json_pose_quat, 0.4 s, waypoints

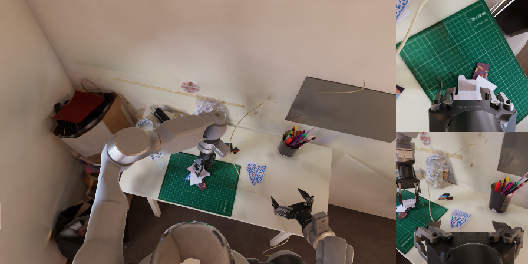R 301 -335 166, 79 23 -56, 26 -96 -2, 102. L 438 -52 24, -23 9 -97, -65 73 22, 51. Camera -31 -2 1362, 44 -3 -90, -4 -100 1
{"right": {"position": [0.301, -0.335, 0.166], "rotation": [0.072, -0.877, -0.113, -0.461], "gripper": 0.102}, "left": {"position": [0.438, -0.052, 0.024], "rotation": [0.090, 0.358, -0.926, -0.085], "gripper": 0.051}}

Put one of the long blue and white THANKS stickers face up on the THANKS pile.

{"left": {"position": [0.437, -0.052, 0.018], "rotation": [0.090, 0.357, -0.926, -0.085]}}
